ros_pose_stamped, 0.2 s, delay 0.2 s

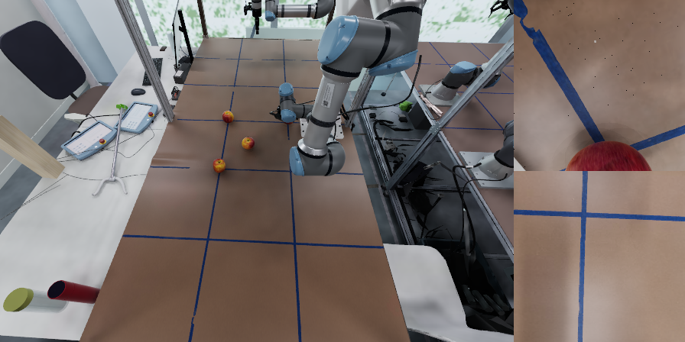R 430 -844 209, -3 -5 -100, 3 -100 5, 88. L 199 -7 33, -17 -34 -93, 90 -44 0, 73. Camera 370 1104 1006, 2 -57 -82, -100 -3 0
right_pose: {position: {x: 0.4304, y: -0.8444, z: 0.2088}, orientation: {x: 0.999, y: 0.015, z: -0.016, w: 0.023}}
right_gripper: {position: 0.0876}
left_pose: {position: {x: 0.1991, y: -0.0070, z: 0.0334}, orientation: {x: 0.833, y: 0.519, z: -0.163, w: 0.100}}
left_gripper: {position: 0.0734}

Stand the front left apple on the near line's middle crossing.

left_pose: {position: {x: 0.1997, y: -0.0070, z: 0.0296}, orientation: {x: 0.833, y: 0.519, z: -0.164, w: 0.101}}
left_gripper: {position: 0.0873}
